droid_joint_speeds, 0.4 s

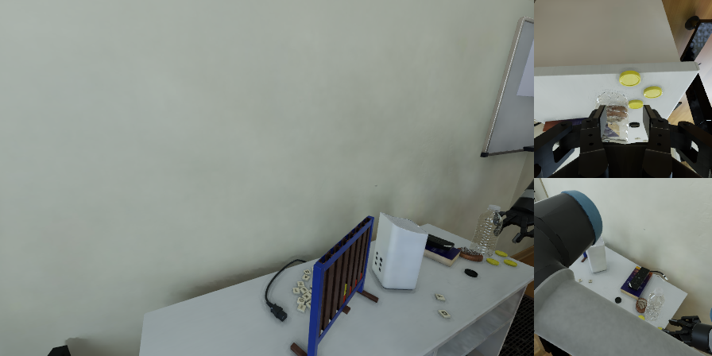R joints -248 -16 35 -66 -74 16, 447 -563 73, 0 71 -71, -100 0 0, 41. Camera 111 525 503, 90 -34 -28, -36 -93 0

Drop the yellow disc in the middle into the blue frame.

[0.00, 0.00, 0.02, -0.02, 0.00, 0.00, 0.51]
